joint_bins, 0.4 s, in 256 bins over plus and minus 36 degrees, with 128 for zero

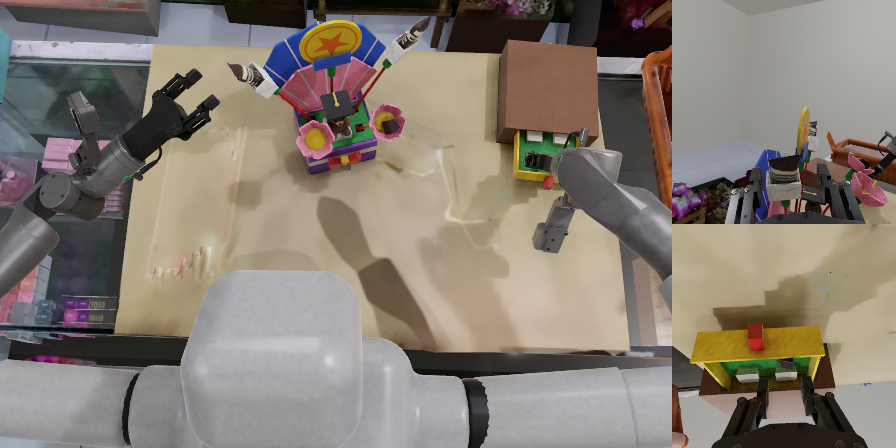R joints -15 108 5 -113 -46 -34 35, 435 -399 87, 50 -5 -87, 11 99 0, 31. L joints -90 87 108 -116 -100 -26 -31, 445 166 292, 56 -77 29, -83 -54 16, 52. Camera 2 -45 1040, 31 1 -95, 2 -100 -1

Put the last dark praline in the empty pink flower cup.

92 133 148 136 123 143 121 111 128 128 128 128 128 128 128 185
